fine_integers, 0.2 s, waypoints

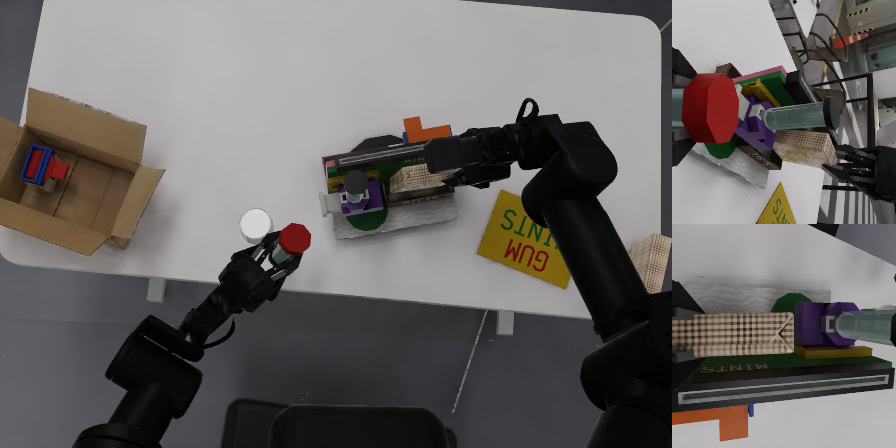R 534 -115 168, 1 40 -92, 94 32 15, 21. L 377 129 141, 76 -53 -38, -61 -78 -14, 29. Camera 130 17 1420, 22 3 -97, 14 -99 0
53370,-11503,16840,-16410,-23604,-4977,2118,37674,12912,14148,22456,-9005,15762,2877

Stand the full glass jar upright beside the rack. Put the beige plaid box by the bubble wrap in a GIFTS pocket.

53360,-11478,16850,-16431,-23590,-4971,1364,37117,9821,12299,21848,-7826,16700,2203
